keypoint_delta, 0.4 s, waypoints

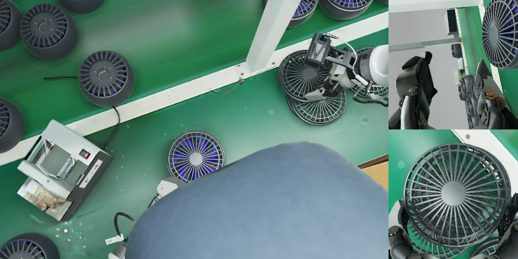R 282 967 293, -57 81 13, 38 12 92, 118. L -35 859 27, 52 18 84, -9 98 -15, 51. Camera 1024, 0 99 17, 100 0 0

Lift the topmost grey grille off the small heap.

R500500500508503521491497479 L500500500500496501500504499
